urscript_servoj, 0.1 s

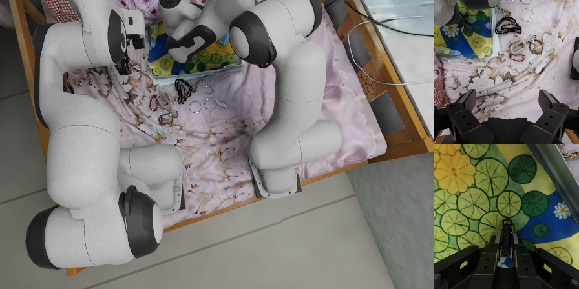R joints 4 34 24 -121 -29 150 135, 490 64 41, 1 -1 -100, -77 64 -1, 13. L joints 0 -40 0 -153 1 113 46, 335 220 339, -1 2 -100, -100 3 1, 85. Camera -102 9 1214, 15 -2 -99, -14 -99 0
servoj([0.0666, 0.6012, 0.4261, -2.1166, -0.5065, 2.6196, 2.3538]) # right
rq_move(215) # right
servoj([-0.0085, -0.6896, -0.0049, -2.6660, 0.0180, 1.9694, 0.7951]) # left
rq_move(0) # left

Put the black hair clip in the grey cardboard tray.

rq_move(171) # right
